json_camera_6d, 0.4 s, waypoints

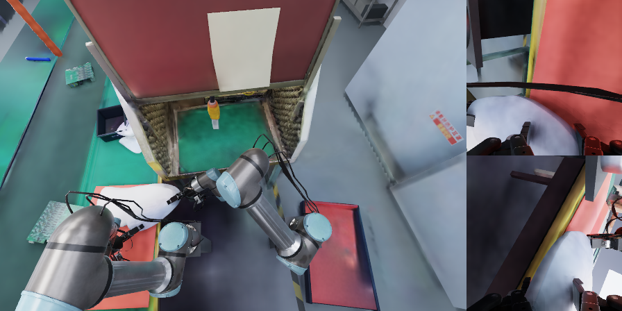R -347 255 1079, -83 51 24, -25 5 -97, 50. L -501 388 1021, 45 -21 87, -70 52 49, 53. Camera 1081, -1 -47 -88
{"right": {"position": [-0.347, 0.255, 1.079], "rotation": [0.505, 0.859, -0.087, -0.248, 0.048, -0.967], "gripper": 0.050}, "left": {"position": [-0.501, 0.388, 1.021], "rotation": [0.553, 0.829, -0.078, -0.704, 0.516, 0.488], "gripper": 0.053}}

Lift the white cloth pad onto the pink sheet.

{"right": {"position": [-0.347, 0.258, 1.076], "rotation": [0.512, 0.855, -0.085, -0.245, 0.050, -0.968], "gripper": 0.088}, "left": {"position": [-0.497, 0.387, 1.022], "rotation": [0.553, 0.830, -0.072, -0.704, 0.512, 0.493], "gripper": 0.070}}
